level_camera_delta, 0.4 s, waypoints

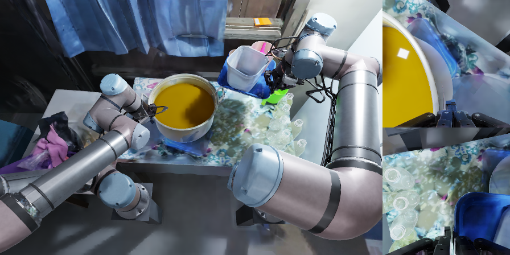R 318 671 557, -15 99 5, -93 -16 32, 5. L -201 800 495, 22 97 14, -79 26 -55, 0. Camera 969, -2 87 50, 100 2 0

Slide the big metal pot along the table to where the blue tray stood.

R500500500500500500495 L514496510498500504501
